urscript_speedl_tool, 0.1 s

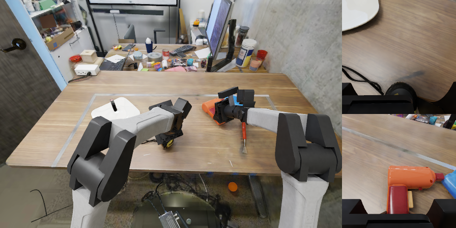R 237 598 550, -39 58 72, 88 0 47, 37. L -19 595 414, -24 82 52, 90 -1 44, 59. Camera 623, 0 72 69, 100 0 0

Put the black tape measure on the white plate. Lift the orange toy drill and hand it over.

speedl(in_tool([0.217, -0.069, -0.122, 0.09, 0.36, -0.49]), a=5) # right
rq_move(255) # right
speedl(in_tool([0.152, -0.044, -0.034, -0.19, 0.13, -0.01]), a=5) # left
rq_move(193) # left
